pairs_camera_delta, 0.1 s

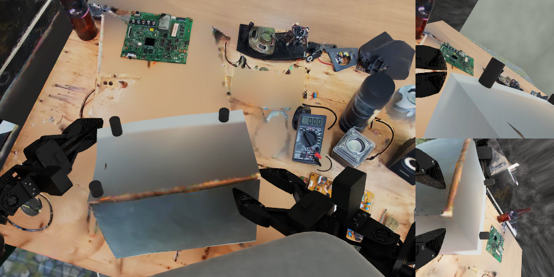R 75 80 763, -69 -39 62, 72 -45 53, 65. L -241 -36 899, 56 -57 60, 37 82 43, 0. Camera 975, 0 -36 -93

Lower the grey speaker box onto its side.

R: position x=-2 y=+0 z=-1 rotation rx=+0.0 ry=-0.4 rz=-0.1 grip=-2 | L: position x=+7 y=+1 z=-1 rotation rx=+5.2 ry=-4.3 rz=+5.7
